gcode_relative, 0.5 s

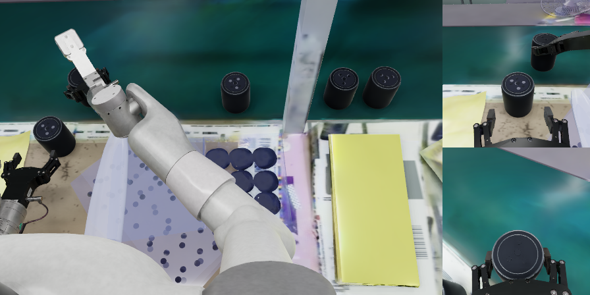R 562 170 105, 67 55 -50, 64 -77 0, 69. L 357 239 113, 93 6 -36, 7 -100 0, 70. Camera -4 -201 853, 46 6 -89, 2 -100 -5

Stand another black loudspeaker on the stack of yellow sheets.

T1 G91 G1 X-15.2 Y-50.4 Z2.0 A0.3 B0.2 C-2.2 S51.1
T2 G91 G1 X0.0 Y0.0 Z0.0 A0.0 B0.0 C0.0 S70.6
